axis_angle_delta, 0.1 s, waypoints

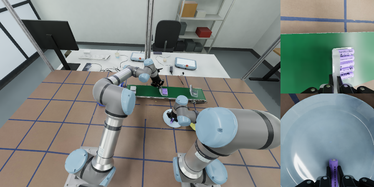R 386 -240 20, 3 -2 -100, -51 -86 0, 14. L 671 -128 134, -1 -43 -90, -2 -90 43, 9. Camera -115 29 936, 66 3 -75, 6 -100 2

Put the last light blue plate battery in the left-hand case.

right position: -0.1 0.1 2.2; rotation: 0.70 0.44 -0.56 0.5; gripper: 0.0
left position: 0.0 0.0 0.0; rotation: 0.46 0.31 0.83 0.5; gripper: 0.0
